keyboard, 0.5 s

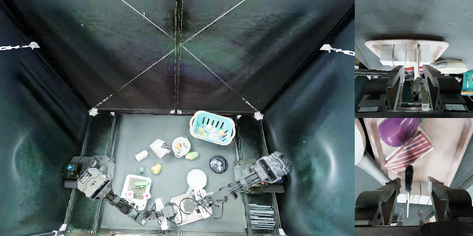R 117 1182 37, -37 92 -10, 28 1 -96, 38. L 9 1186 12, 75 62 22, -28 1 96, 30. Camera 1244, 2 90 44, 100 -2 0

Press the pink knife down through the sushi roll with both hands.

R> w1 x38 L> d1 w1 x30
